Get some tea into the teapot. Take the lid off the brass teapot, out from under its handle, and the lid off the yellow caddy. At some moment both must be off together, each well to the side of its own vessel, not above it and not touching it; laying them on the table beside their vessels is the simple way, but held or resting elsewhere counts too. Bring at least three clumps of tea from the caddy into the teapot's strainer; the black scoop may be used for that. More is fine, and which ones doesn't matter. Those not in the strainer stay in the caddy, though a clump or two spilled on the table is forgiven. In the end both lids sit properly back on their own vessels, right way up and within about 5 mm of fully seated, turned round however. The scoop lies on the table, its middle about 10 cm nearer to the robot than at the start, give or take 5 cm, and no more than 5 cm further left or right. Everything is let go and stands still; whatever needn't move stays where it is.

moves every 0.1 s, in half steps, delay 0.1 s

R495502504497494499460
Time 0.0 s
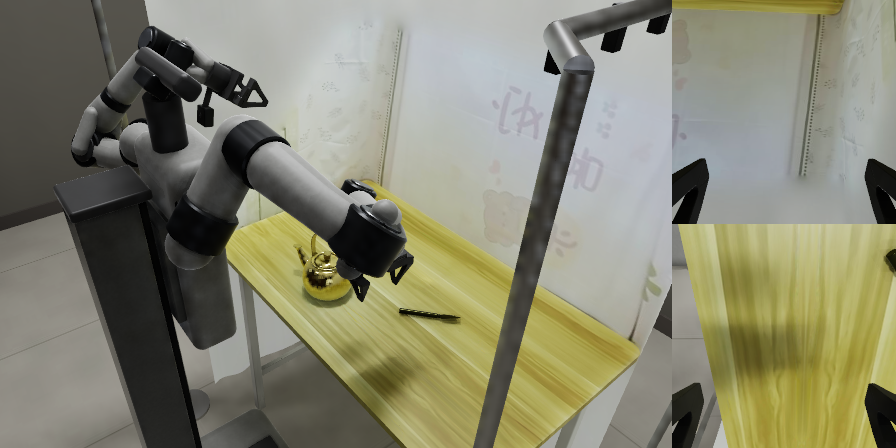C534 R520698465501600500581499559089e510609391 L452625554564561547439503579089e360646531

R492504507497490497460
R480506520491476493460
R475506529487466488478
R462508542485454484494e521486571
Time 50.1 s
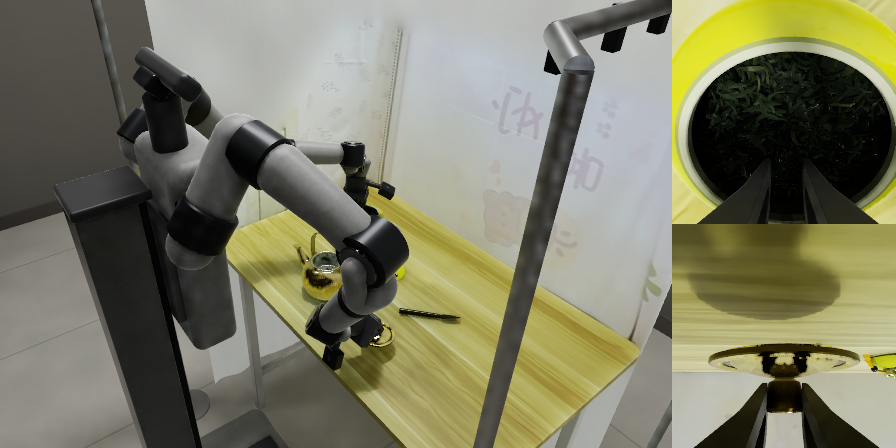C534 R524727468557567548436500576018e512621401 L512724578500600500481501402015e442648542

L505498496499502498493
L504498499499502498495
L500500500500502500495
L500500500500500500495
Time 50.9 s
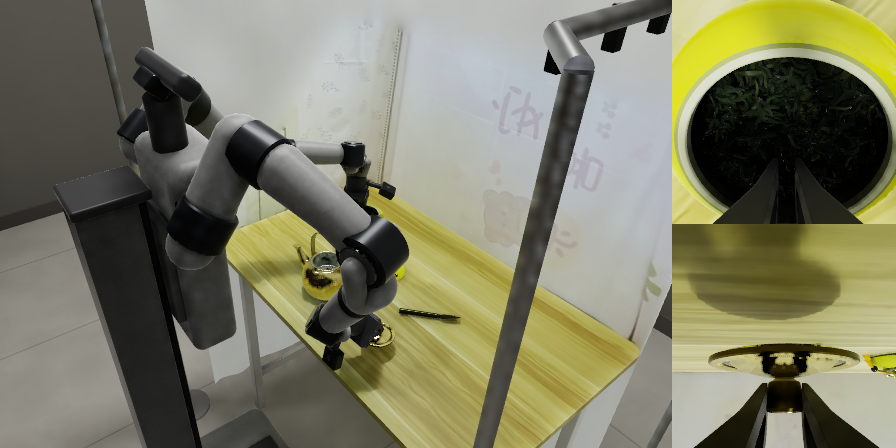C534 R524727468557567548436500576018e512621401 L513724578501600501480501402009e441647542

L496450500
L500448504
L500456506
L496480500
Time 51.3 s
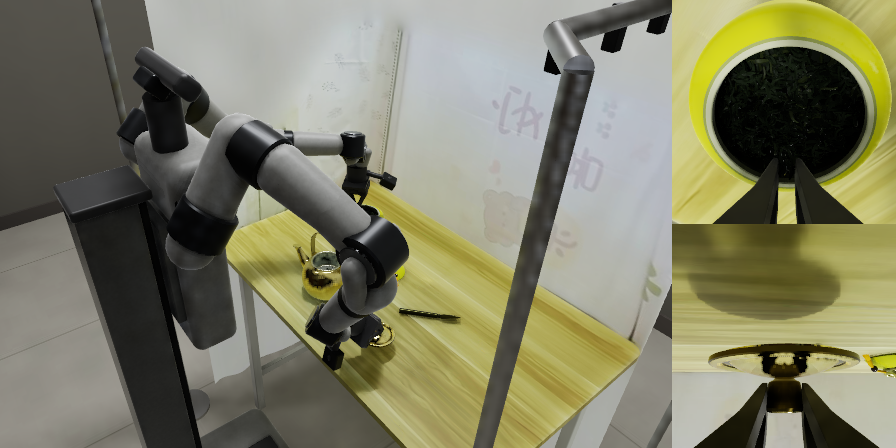C534 R524727468557567548436500576018e512621401 L513715578502600501480501402009e440644544

L497494497
L495502498
L494502496
L495502498
L497502497
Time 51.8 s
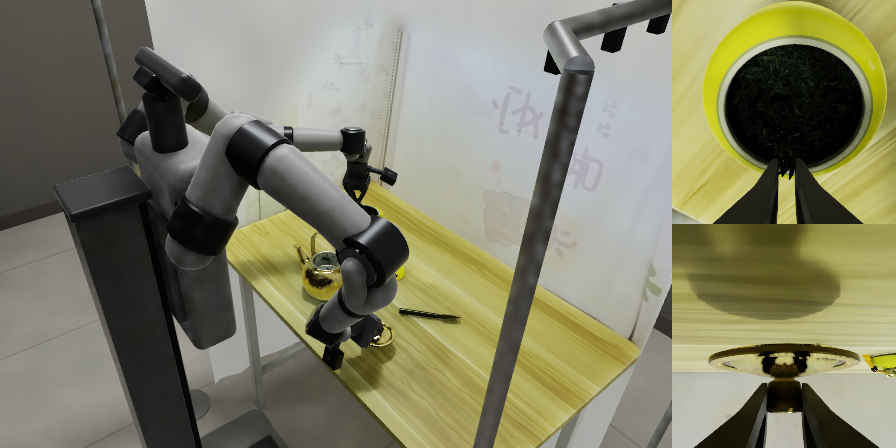C534 R524727468557567548436500576018e512621401 L513714578502600501480501402009e440643545

hold
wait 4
L500494496499506498500
L505488490499512498500
L511482472499528496500
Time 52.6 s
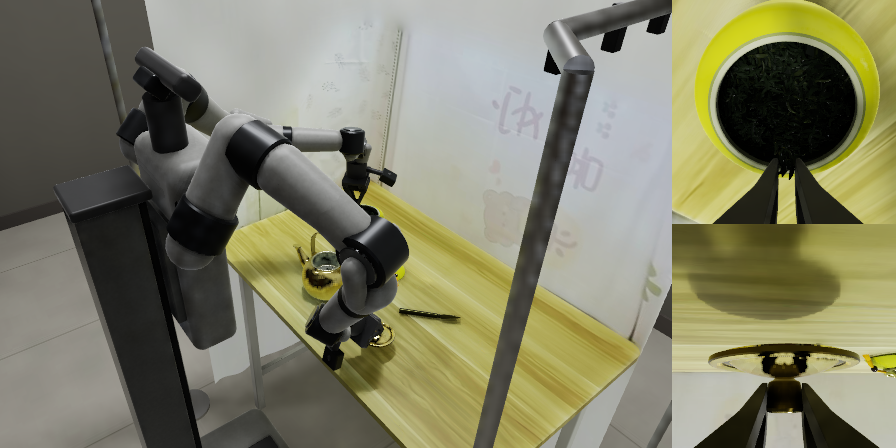C534 R524727468557567548436500576018e512621401 L512713577501600500477500403009e438642546

L516482453495542493500
L515470432495552493500
L506466421496556495500
L495458412497558499500
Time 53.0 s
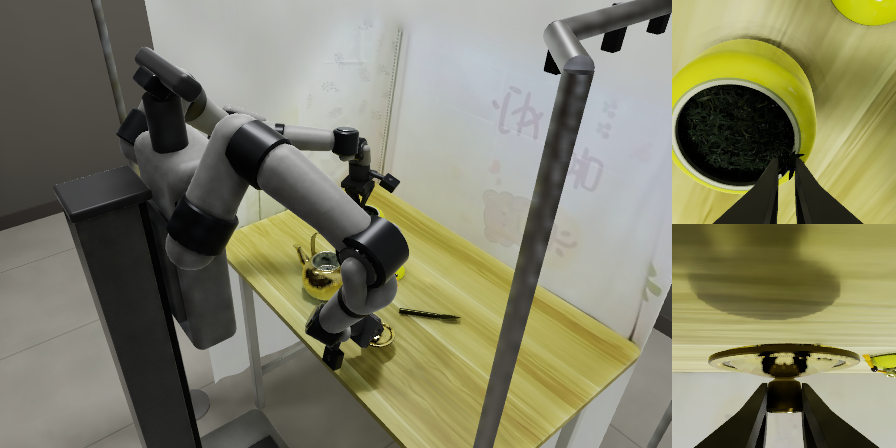C534 R524727468557567548436500576018e512621401 L515710565504600496450498414009e433640549

L485446414501556502500
L469436418506552504500
L459432419510550505500
L446436424515550507500
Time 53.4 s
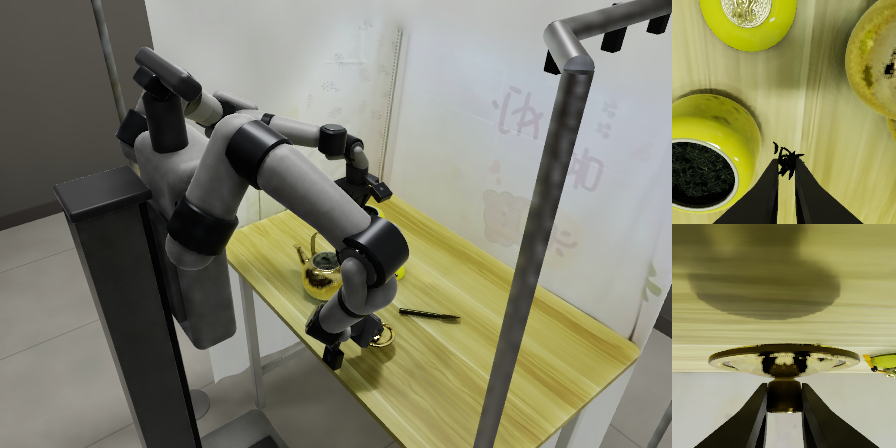C534 R524727468557567548436500576018e512621401 L509699543498600496418496443009e426630552

L438438432520548507500e479406506
L432446440528548506500e482402498
L436448443531548503500
L438470444532550501500
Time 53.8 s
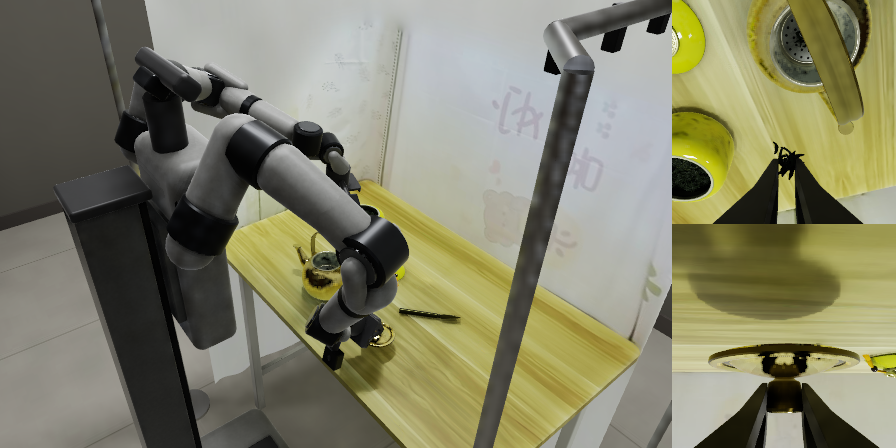C534 R524727468557567548436500576018e512621401 L493690527492599514403496474009e423615552

L438490444532550501500
L452516447533552496500e530444472
L471530445533556492500e557458464
L497540452531558486500
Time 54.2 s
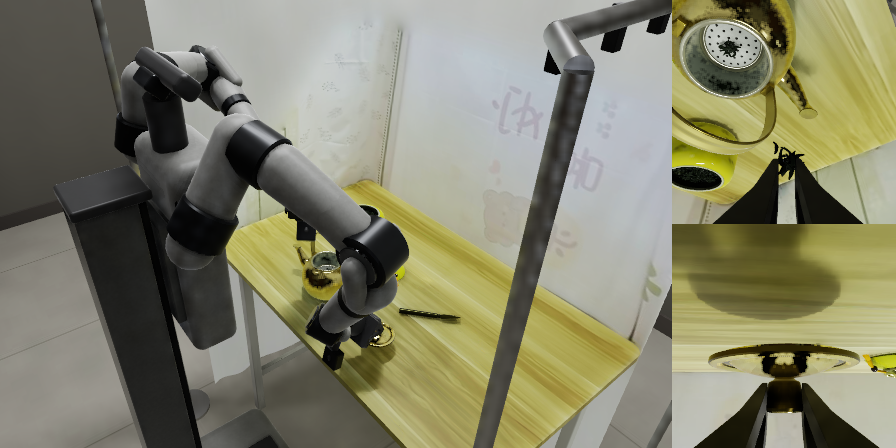C534 R524727468557567548436500576018e512621401 L479694518499592538400495508009e427606548

L511550455529560485500
L520556467527560486500
L530556478526560484500
L543544488523556481500
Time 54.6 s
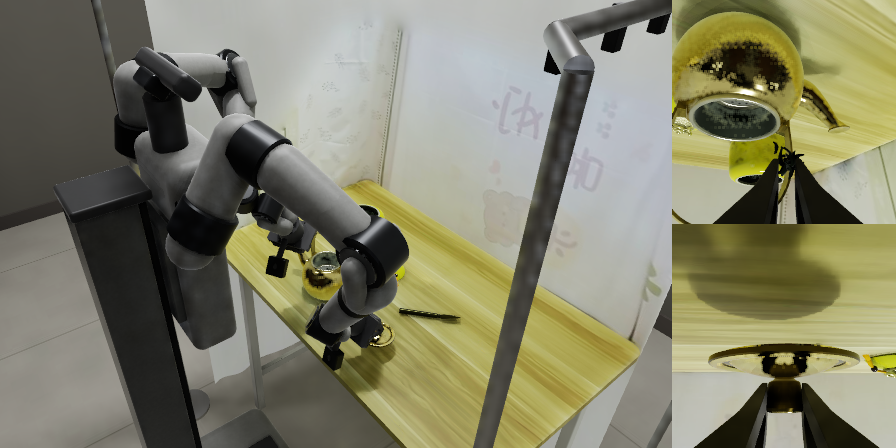C534 R524727468557567548436500576018e512621401 L480706512525583550412498547009e440606541

L540536493517552483500
L544526509510536486500e498522505
L542524520503520492500e476524522
L535528530501506497500
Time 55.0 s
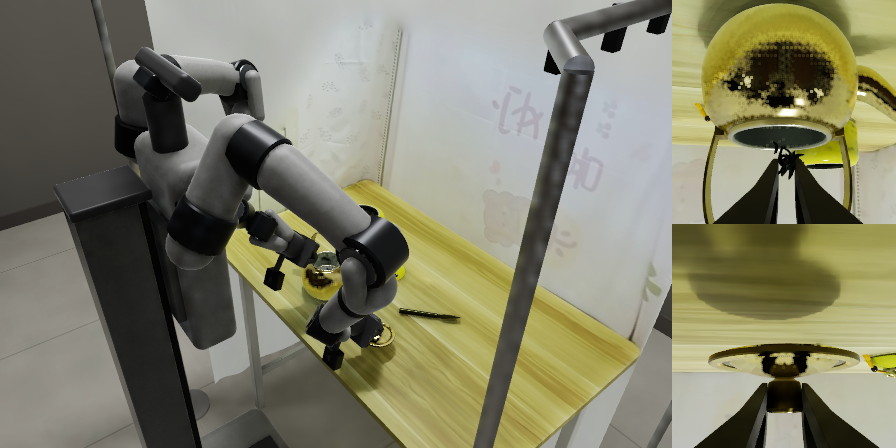C534 R524727468557567548436500576018e512621401 L487712514544575548426500568009e444610538

L535528530
L526522513
L515514507e475528520
L507508502499502498515e475522518
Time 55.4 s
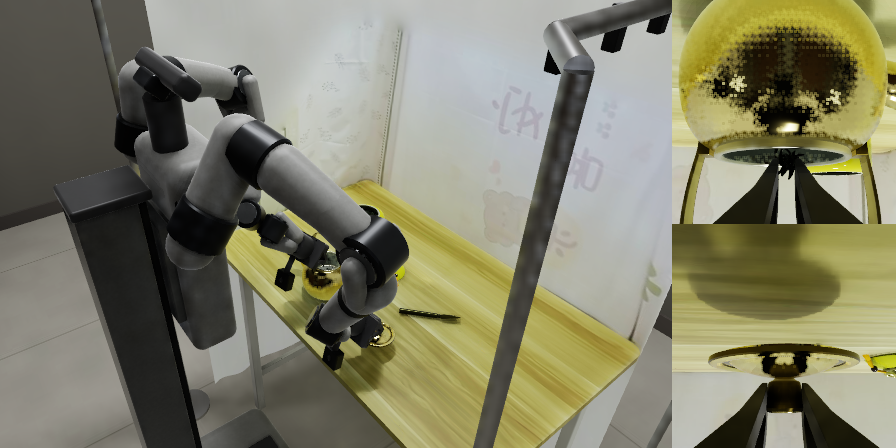C534 R524727468557567548436500576018e512621401 L492716517546575548428500569009e442614541

L504504505499500498515
L501502504500500500510
L505498502
L504498500
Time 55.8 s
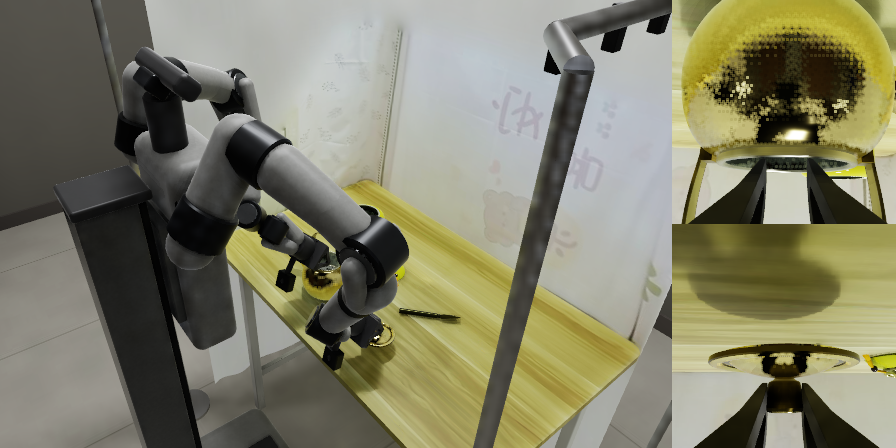C534 R524727468557567548436500576018e512621401 L492717518546575548427501568023e439616543

L504500500
hold
hold
hold
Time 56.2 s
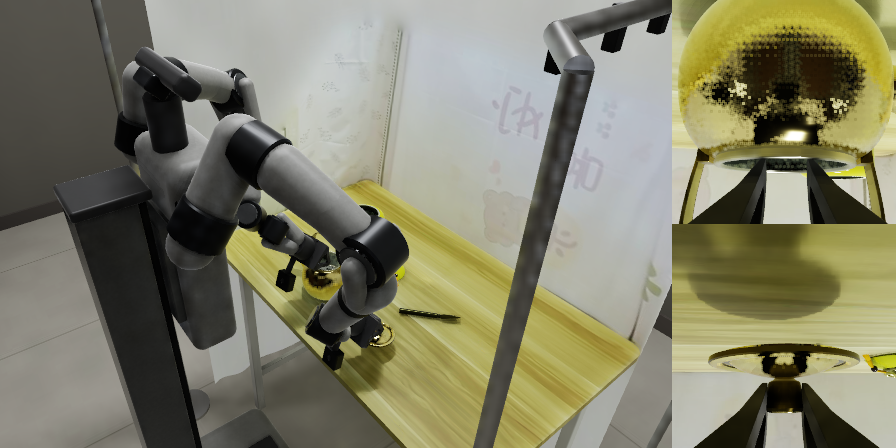C534 R524727468557567548436500576018e512621401 L492717518546575548427501568023e439616543

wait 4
L496490495500496504500
L488482492498492507500
L471458485497482514500
L455436478493474522500e467466515
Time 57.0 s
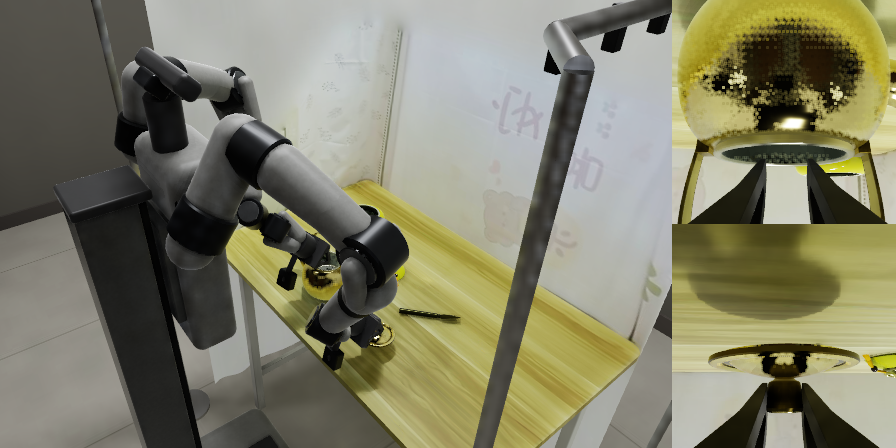C534 R524727468557567548436500576018e512621401 L490714518539577551423497563023e437613544

L453410490490466523500e445450523
L444398510490460523500
L458410537491462521500
L484426549489468515500
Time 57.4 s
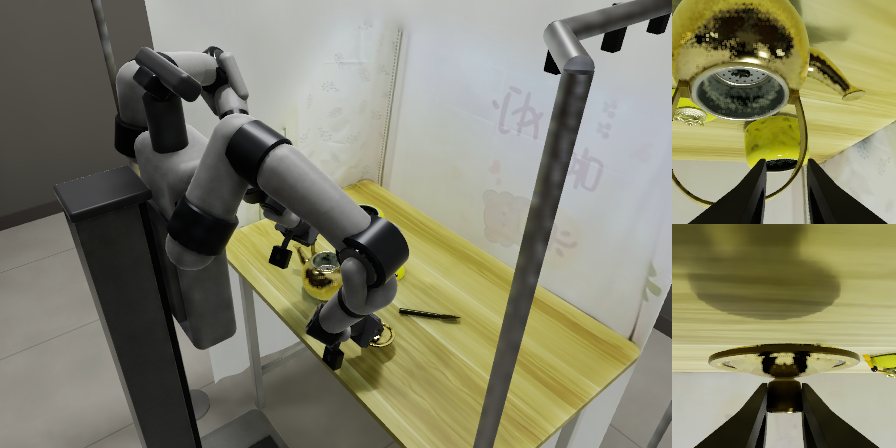C534 R524727468557567548436500576018e512621401 L482695517514585550411489544023e428604547

L512458577487468511500
L529482594485464512500e467490510
L550510603482462509500e495514510
L558528596478464504500
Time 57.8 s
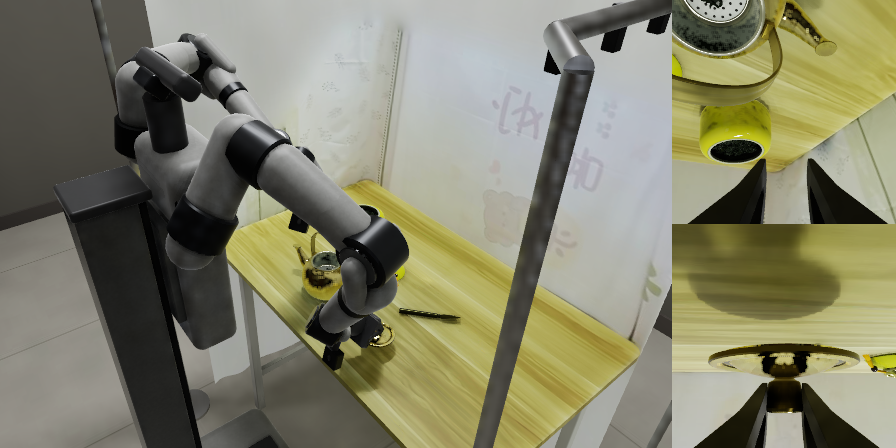C534 R524727468557567548436500576018e512621401 L489688535496590543404486523023e420601549

L560544586477464500500
L560554580476466498500
L565560570474470495500
L567562569473472491500
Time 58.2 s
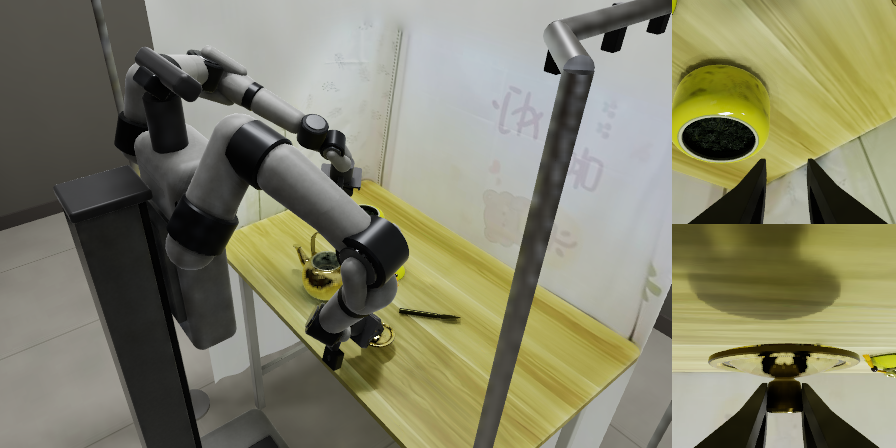C534 R524727468557567548436500576018e512621401 L503696556490596527400490499023e425611551

L565566570472474489500
L563568570472476487500
L552564557474482488500e543578488
L543558546476488488500e544570481
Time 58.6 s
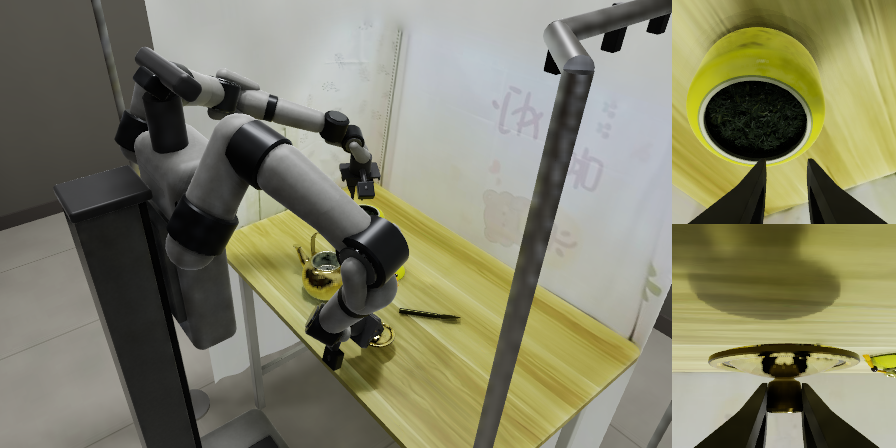C534 R524727468557567548436500576018e512621401 L515707575497600508402499482023e433624551

L526546524485494493500
L517534511490496495500
L518514495494500496500
L517502487
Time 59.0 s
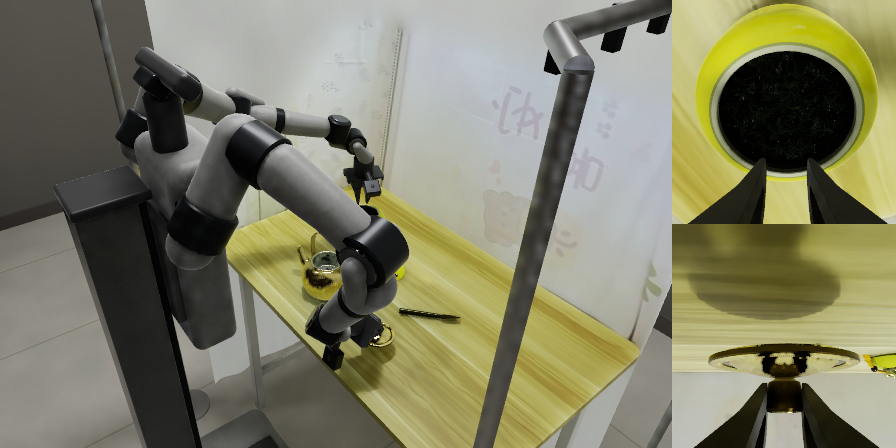C534 R524727468557567548436500576018e512621401 L517714580500600500402500478023e437631549

L509498490
L508498493
L508498493
L508498493
L506498493
L504498494
L503500497
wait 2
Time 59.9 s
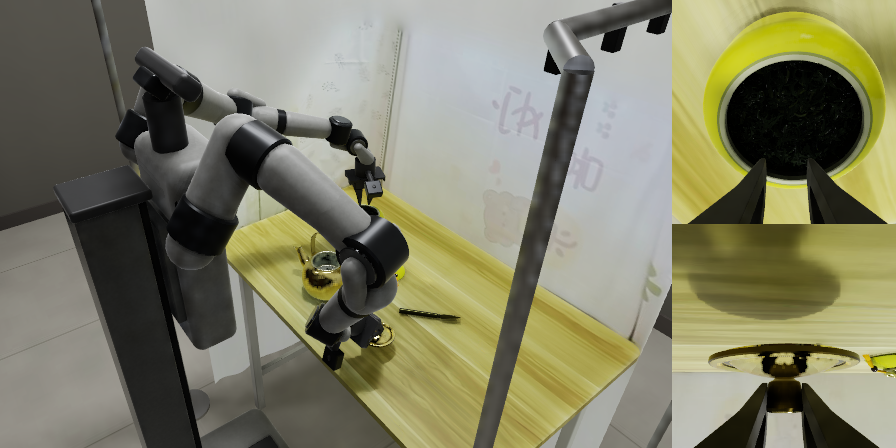C534 R524727468557567548436500576018e512621401 L518714579501600500402501478023e438632548

hold
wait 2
L502508499500504500500
L506516498500506500500
L514530492498512501500
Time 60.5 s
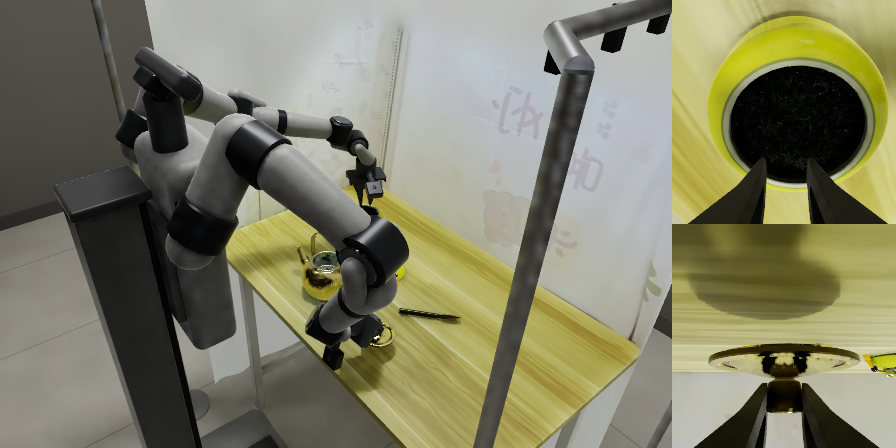C534 R524727468557567548436500576018e512621401 L519714579501600500402501480023e439632547

L519538493498514501500
L512544487498508501500
L509538484
L503524492
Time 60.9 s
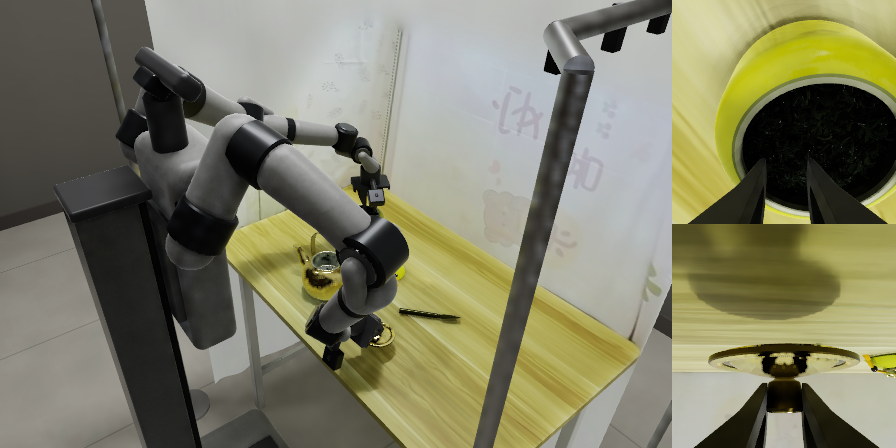C534 R524727468557567548436500576018e512621401 L522720578501600500401501487023e446635544

L497516499
L497508499500500500495
L497504499500500500495
L496504501498500501492
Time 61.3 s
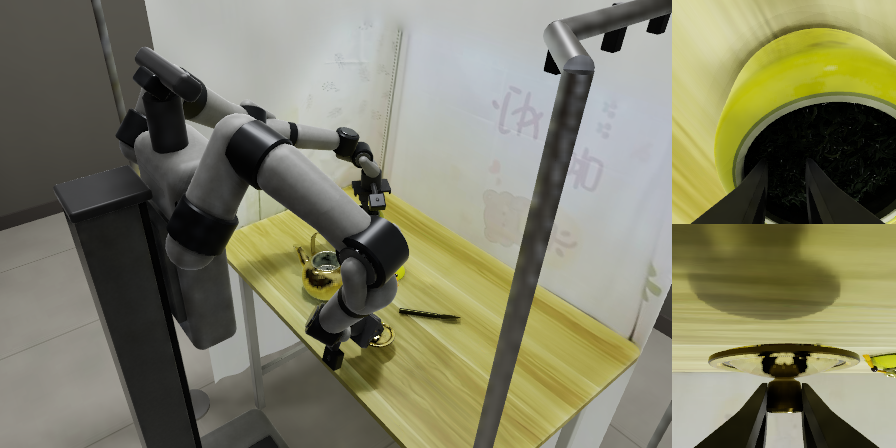C534 R524727468557567548436500576018e512621401 L523723578501600500401501487018e447636542

L496504501498500501492
L496502501500500500493
L496504500501500502495
L494504502499498503495
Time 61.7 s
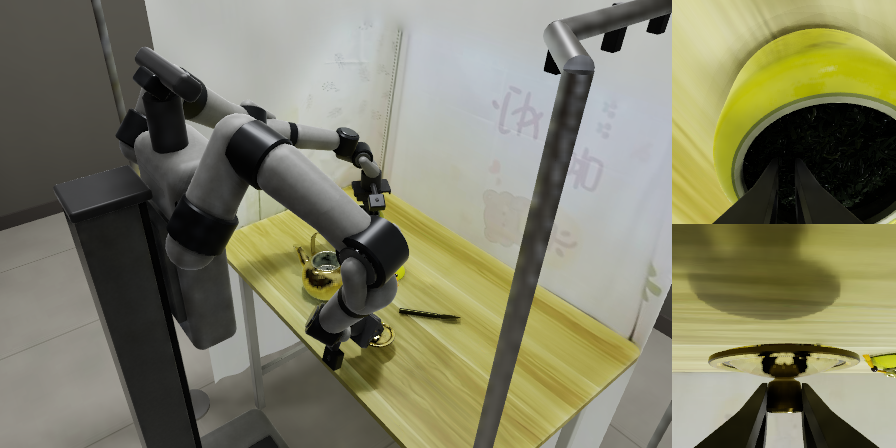C534 R524727468557567548436500576018e512621401 L523723578501600500401501488008e447636542

L496504501498498501495
hold
hold
hold
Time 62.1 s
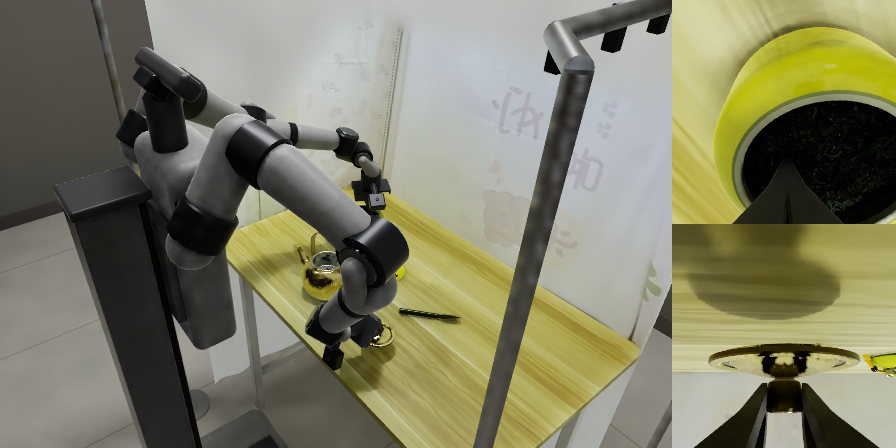C534 R524727468557567548436500576018e512621401 L523723578502600500401502487000e447636542

hold
L499494498
L500486500
L498466501
L500446504
L502442512e472484521
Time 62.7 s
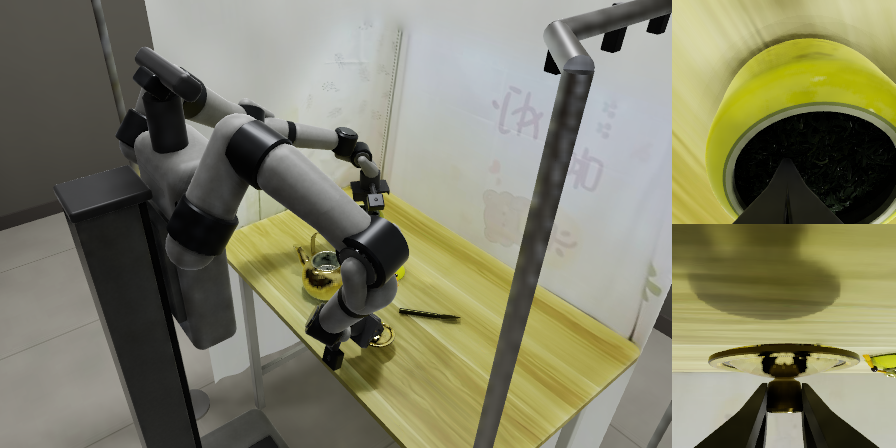C534 R524727468557567548436500576018e512621401 L521720576500600497401499487000e445635544

L504446516e477486517
L502472510
L496490506
L497496503
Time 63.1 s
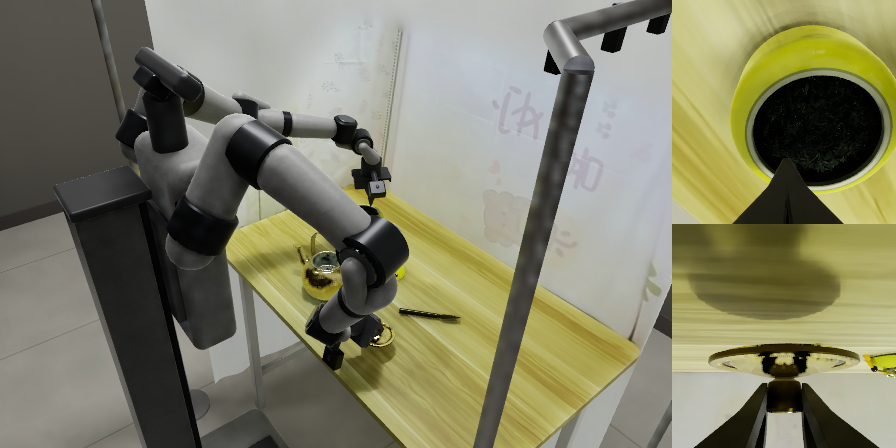C534 R524727468557567548436500576018e512621401 L522713578501600499401501487000e442633546

L499496503
L501494502
L501494502
L501496502
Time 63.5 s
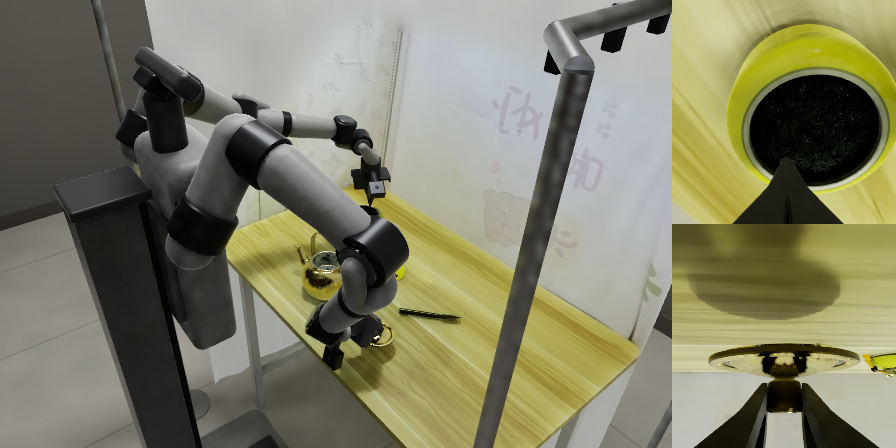C534 R524727468557567548436500576018e512621401 L522713578501600499401501487000e442633546

hold
hold
L500500500500500500524
L500500500500500500524
L500500500500500500517
